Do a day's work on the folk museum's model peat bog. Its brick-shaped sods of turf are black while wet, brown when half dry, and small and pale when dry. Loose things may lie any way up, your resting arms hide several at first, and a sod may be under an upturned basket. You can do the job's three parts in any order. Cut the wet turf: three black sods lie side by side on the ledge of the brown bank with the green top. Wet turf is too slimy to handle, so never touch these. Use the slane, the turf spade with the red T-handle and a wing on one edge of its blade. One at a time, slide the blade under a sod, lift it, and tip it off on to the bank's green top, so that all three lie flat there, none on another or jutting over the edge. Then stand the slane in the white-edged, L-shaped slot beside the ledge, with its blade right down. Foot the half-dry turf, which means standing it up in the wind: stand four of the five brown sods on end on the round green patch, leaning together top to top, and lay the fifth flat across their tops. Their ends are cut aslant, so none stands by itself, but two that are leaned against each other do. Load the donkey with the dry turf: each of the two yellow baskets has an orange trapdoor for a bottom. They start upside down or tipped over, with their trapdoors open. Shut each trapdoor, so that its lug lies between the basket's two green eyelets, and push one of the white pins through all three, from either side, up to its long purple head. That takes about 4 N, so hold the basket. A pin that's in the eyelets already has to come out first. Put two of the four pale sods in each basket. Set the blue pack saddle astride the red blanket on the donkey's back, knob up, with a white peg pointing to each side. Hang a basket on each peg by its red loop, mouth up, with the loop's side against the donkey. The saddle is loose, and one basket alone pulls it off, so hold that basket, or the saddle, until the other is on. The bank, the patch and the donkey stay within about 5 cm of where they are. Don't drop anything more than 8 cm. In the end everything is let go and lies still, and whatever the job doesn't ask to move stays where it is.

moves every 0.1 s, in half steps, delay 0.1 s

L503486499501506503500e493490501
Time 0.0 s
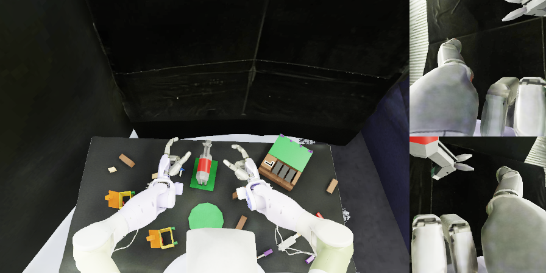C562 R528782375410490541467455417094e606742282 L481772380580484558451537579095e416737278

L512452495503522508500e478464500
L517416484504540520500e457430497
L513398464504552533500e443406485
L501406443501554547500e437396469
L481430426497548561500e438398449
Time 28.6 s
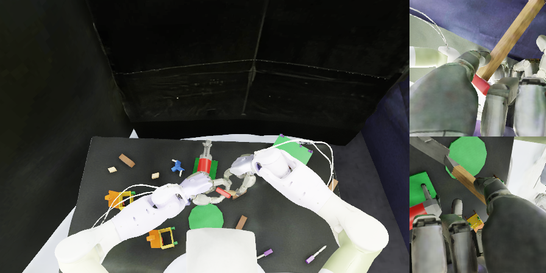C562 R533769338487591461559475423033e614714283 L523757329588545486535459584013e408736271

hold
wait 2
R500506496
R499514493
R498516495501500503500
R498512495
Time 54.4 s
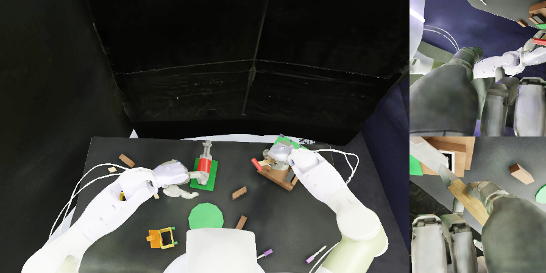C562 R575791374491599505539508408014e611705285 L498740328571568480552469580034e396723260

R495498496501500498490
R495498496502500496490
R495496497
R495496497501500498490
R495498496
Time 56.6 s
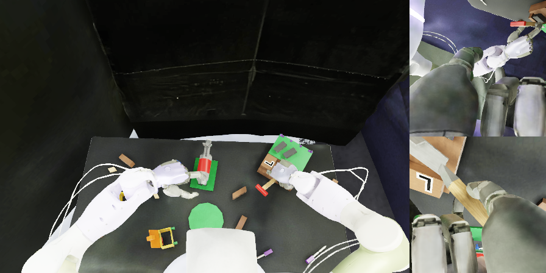C562 R582794353513597520560509421014e618694275 L498740328571568480552469580034e396723260

R492512394506472501490e526480452
R482508413505478504490e521488461
R484502447502488505490e511494477
R492500480e504498491
hold
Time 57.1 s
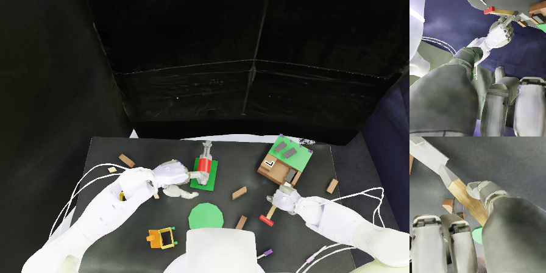C562 R580797332507596526574512434014e624691266 L498740328571568480552469580034e396723260

hold
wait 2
R497506501502498501490e504510500
R490520506501496503490e512534499
R488536510e519558498
R500544509e521568490
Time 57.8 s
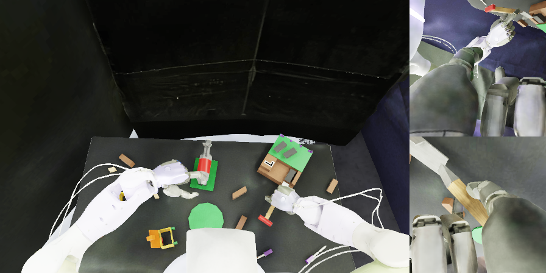C562 R578800333506596527575514436014e625695265 L498740328571568480552469580034e396723260

R515542505498504499490e519560485
R519528503e513538486
R509512500e505516494
hold
hold
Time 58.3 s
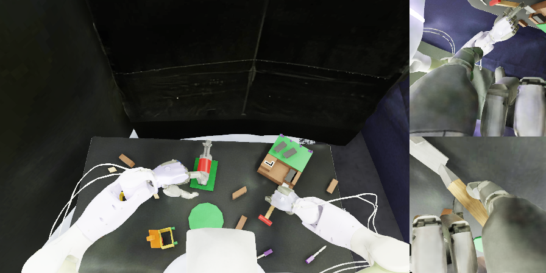C562 R580807334506596527574513434014e629706263 L498740328571568480552469580034e396723260

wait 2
R505506504500496500490
R507514508500494500490
R510510516
R513504520
R509502518e484488523
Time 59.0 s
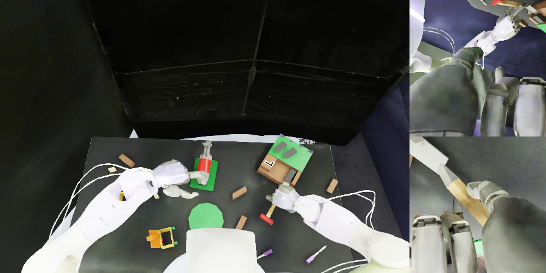C562 R582809337506596527576513436014e627706266 L498740328571568480552469580034e396723260

R511502519e482486527
R513500524501498498490
R509500518
R511500519
R514502522503500499490
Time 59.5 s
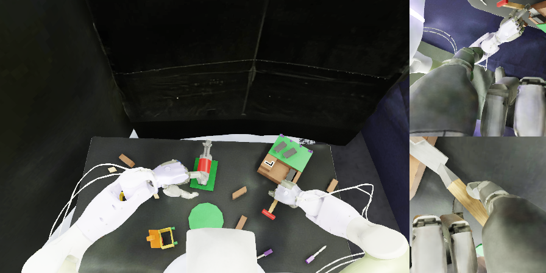C562 R586809342506596527577513437014e624704271 L498740328571568480552469580034e396723260

R509502513
R509502513
R511500519503500499490e487496518
R506500514e488494516
R506500514
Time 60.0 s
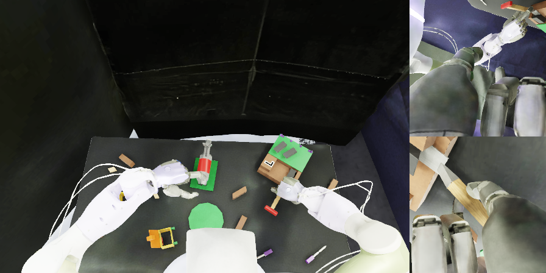C562 R589809346507596529577513437014e622705273 L498740328571568480552469580034e396723260

R508502515
R508502515501500498490
R505492509507500499490
R503484504511500501490
R502478501508500502490
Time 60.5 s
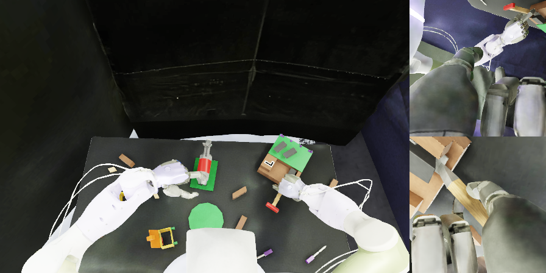C562 R590809349508594532577515438014e622704274 L498740328571568480552469580034e396723260

R500472500507500504490
R500470500507500504490
R500472500507500504490e503478490
R500480500e496480498
R498488504
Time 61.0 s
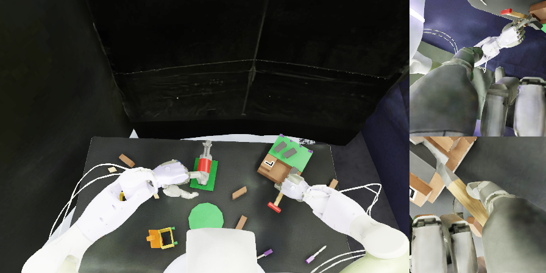C562 R591802349506592538576520439014e624702271 L498740328571568480552469580034e396723260

R499496502
hold
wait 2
R501498512499506502490
R504496524496512503490
R502496528495514502490
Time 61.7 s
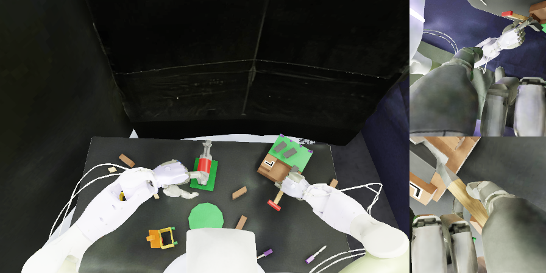C562 R591801351506593537574521436014e623701271 L498740328571568480552469580034e396723260

R502496528494514504490
R503496521496512503490
R503496521496510503490
R501496525496512505490
R500496527496514505490
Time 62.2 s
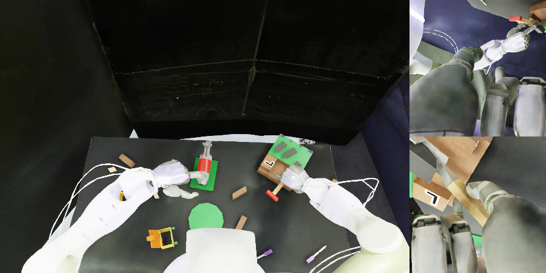C562 R592800357507594532565520427014e621701275 L498740328571568480552469580034e396723260

R502496528495514502490
R502498523495510502490
R502498523496510503490
R504496524496514505490
R501496525496514505490
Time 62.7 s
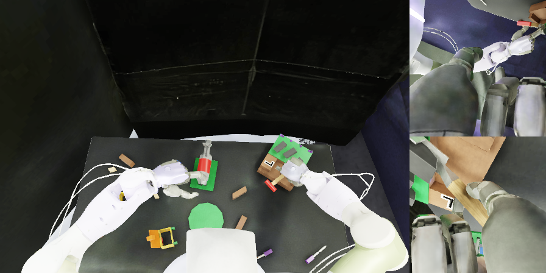C562 R592799364508596527555519419014e618702278 L498740328571568480552469580034e396723260

R502496528496514503490
R502498523496512503490
R501496521493510505490
R504492524490510506490
R505490527491512509490
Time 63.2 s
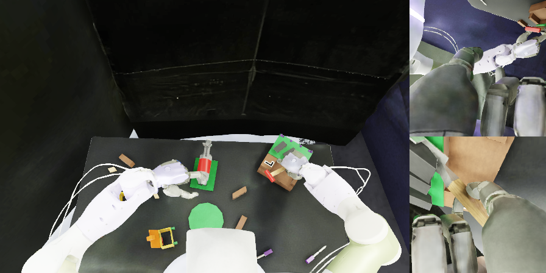C562 R593797371507597521544516412014e615703281 L498740328571568480552469580034e396723260

R503496517495508506490
R505490509490502511490
R506482505483498521490
R510480507482498522490
R510482507480498522490
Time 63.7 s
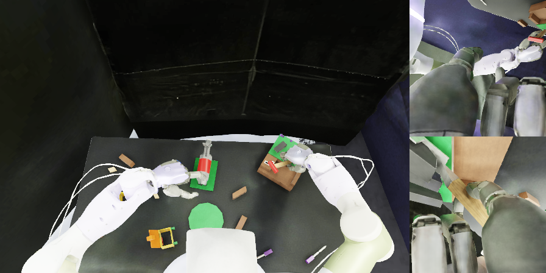C562 R595794374495599510539512409014e613706284 L498740328571568480552469580034e396723260

R497488501486500515490
R486496493494500508490
R479498488
R478498487
R488498492
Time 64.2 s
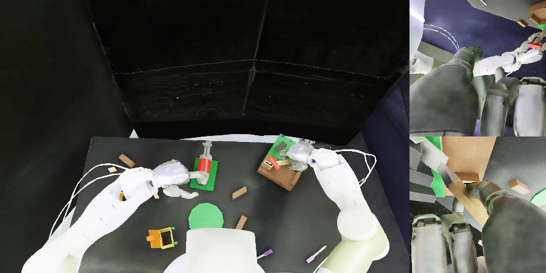C562 R592792373485599502539508408014e613708285 L498740328571568480552469580034e396723260

R488498492
R483500489
R486500493
R487500494
R486500493501500498490
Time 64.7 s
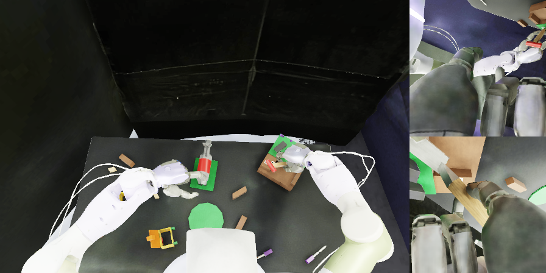C562 R588791371485599502539508408014e614706283 L498740328571568480552469580034e396723260

R487498491
R488498492501500498490
R491500496
R493498496502500496490
R494496495
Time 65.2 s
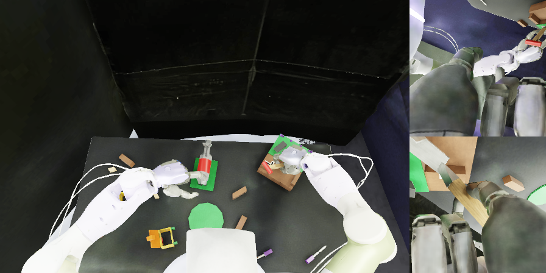C562 R585791369486599503539508408014e615704282 L498740328571568480552469580034e396723260

R493494496502500496490
R493496496
R493496496502500496490e509500491
R495496496e509500491
R495498496
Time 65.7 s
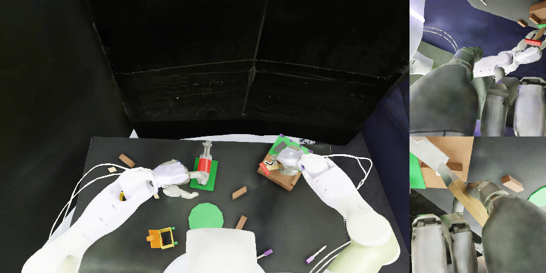C562 R583790368490599504540508409014e616702281 L498740328571568480552469580034e396723260

R495498497501502498490
R495498497
R495496497502500496490
R496496498
R496496498
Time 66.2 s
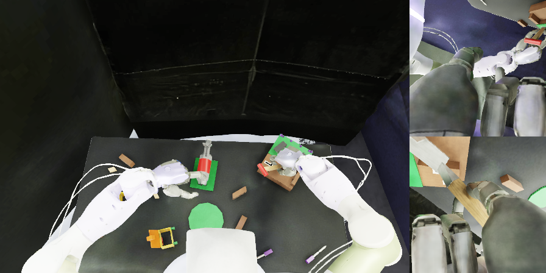C562 R581790367491599505539508408014e616701280 L498740328571568480552469580034e396723260

R495498497503500499490
R495498497504500497490
R495496497
R496498498
R501500498
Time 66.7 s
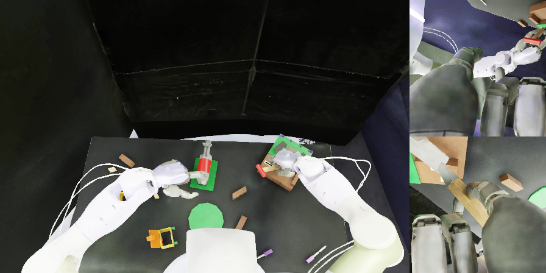C562 R580789366493600507540509409014e617701279 L498740328571568480552469580034e396723260

hold
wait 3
L504506500502500501500e502502501
L514522503513498502500e504510502
L529540501527498500500e506522501
L539548493535498497500e507530499
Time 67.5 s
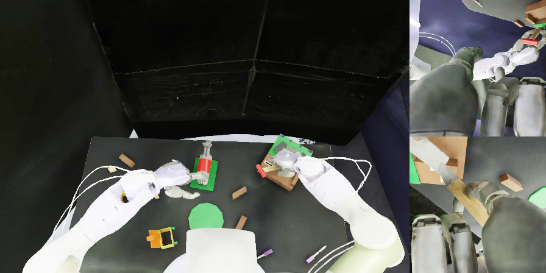C562 R580789366493600507540509409014e617700279 L500743328570570486551463578034e397725261

L546544483538500494500e510534498
L549534473540504491500e511534496
L545522467537506489500e509532495
L536512467528506489500e507526495
L522504477518504491500e504516495
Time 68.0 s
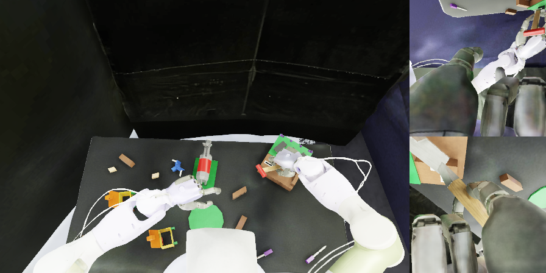C562 R580789366493600507540509409014e617700279 L511752322575565509549436559034e399733260

L509500491506500496500e503506499
hold
hold
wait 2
R482502491499496502490e504504497
R439502466498484508490e514516489
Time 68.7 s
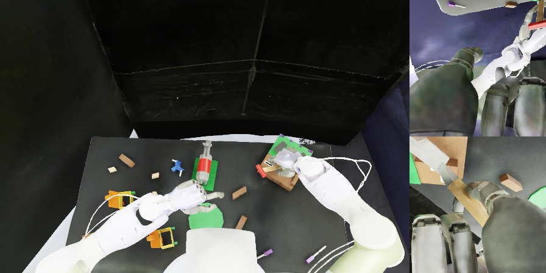C562 R579789366492599507540509409014e618701279 L513752320577563511548431555034e399735259

R402494441499474515490e525530477
R393480432505470518490e531536468
R411468441508474515490e529530468
R446474460506484510490e518520478
R481490484503494504490e507508490
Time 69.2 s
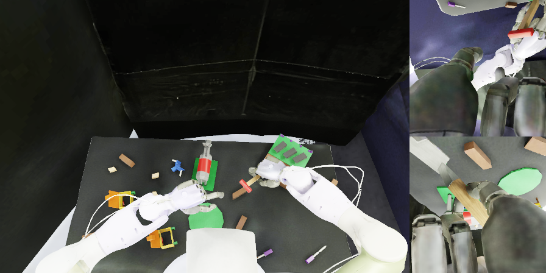C562 R557784352479598507558518420014e623707273 L513752320577563511548432555034e399735259

hold
hold
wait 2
R445492471501484507490e497508505
R351472413506458523490e492522512
R339464396507454526490e491524513
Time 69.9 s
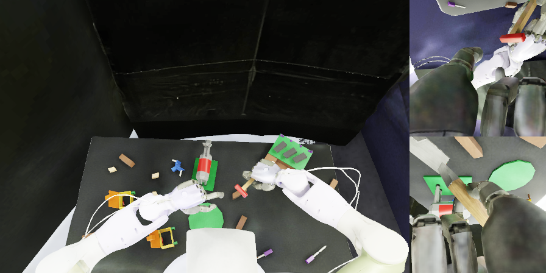C562 R545782346473596507565523428014e624709272 L513752320577563511548432555034e399735259

R423480444503476513490e495512506
R486496488501494503490
R500500500
hold
hold
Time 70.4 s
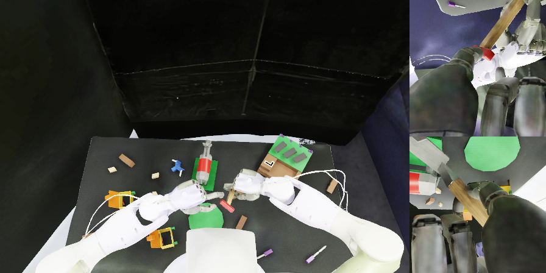C562 R531778336464593504573531439014e623712274 L513752320577563511548432555034e400735260

L509508500
L517516502501502498500
L517516502
L515512501
L515512501
L515512501
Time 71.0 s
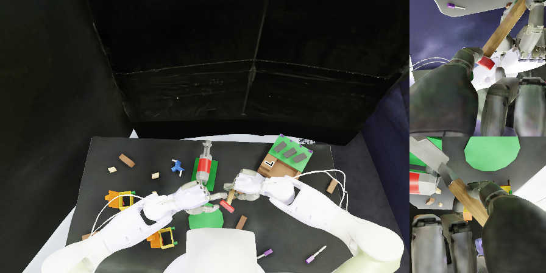C562 R531778336464593504573531439014e623712274 L517756320577562511548431554034e402737261

L513510502503502499500
L511508501
L512508499
L511506501
L508506502
